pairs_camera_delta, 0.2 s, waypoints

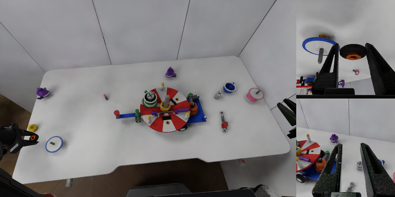R 408 18 453, -44 -78 45, 90 -37 23, 22. L -475 163 625, 32 29 90, -58 -69 42, 34. Camera 688, 0 -51 -86

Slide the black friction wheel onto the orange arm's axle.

R: position x=+1 y=+0 z=+0 rotation rx=-0.1 ry=+0.1 rz=+0.0 grip=+1 | L: position x=+80 y=-86 z=+2 rotation rx=-1.6 ry=-2.5 rz=+39.9 grip=-14
